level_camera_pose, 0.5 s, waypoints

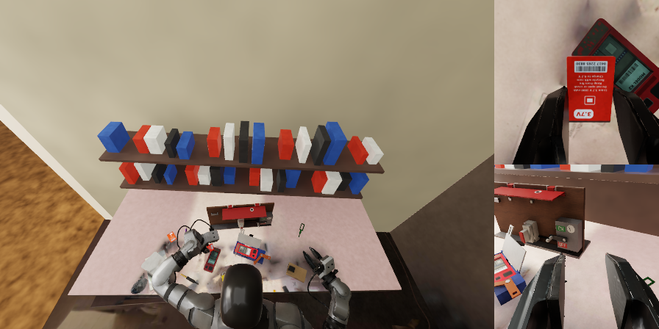R 290 838 293, -50 7 86, 87 1 50, 29. L -168 958 346, 25 96 9, 37 -1 -93, 33. Camera 1021, 2 72 70, 100 -3 0
R573710323450507586587501550029 L458739336525596509537499407033

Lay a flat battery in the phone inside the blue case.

R573710323450507586587501550031 L495735339526596494480500402023
